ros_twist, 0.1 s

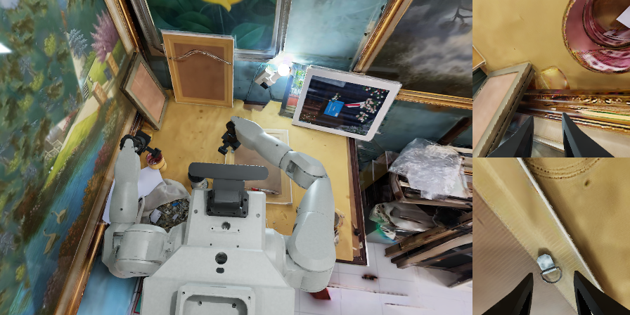R 644 37 56, 0 8 -100, 51 86 7, 38. L 572 461 175, 57 7 -82, -74 48 -47, 27. Camera -123 -29 1325, 49 3 -87, 7 -100 1

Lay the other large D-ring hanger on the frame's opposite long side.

right_twist: {linear: {x: -0.083, y: 0.048, z: 0.091}, angular: {x: 0.09, y: -0.08, z: 0.08}}
right_gripper: {position: 0.039}
left_twist: {linear: {x: 0.000, y: 0.000, z: 0.000}, angular: {x: 0.00, y: 0.00, z: 0.00}}
left_gripper: {position: 0.028}
